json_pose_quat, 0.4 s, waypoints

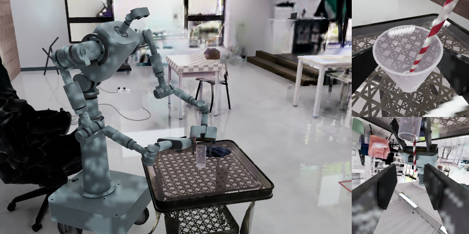R 488 -87 206, 28 94 -20, -96 25 -16, 40. L 537 11 90, 17 -84 -51, -98 -20 0, 88. Camera 995 -1677 943, -32 88 -34, 94 34 0
{"right": {"position": [0.488, -0.087, 0.206], "rotation": [0.536, -0.515, 0.579, 0.335], "gripper": 0.040}, "left": {"position": [0.537, 0.011, 0.090], "rotation": [0.311, 0.673, -0.551, 0.383], "gripper": 0.088}}

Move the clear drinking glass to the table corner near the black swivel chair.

{"right": {"position": [0.487, -0.090, 0.207], "rotation": [0.534, -0.515, 0.581, 0.335]}, "left": {"rotation": [0.311, 0.673, -0.551, 0.382], "gripper": 0.082}}
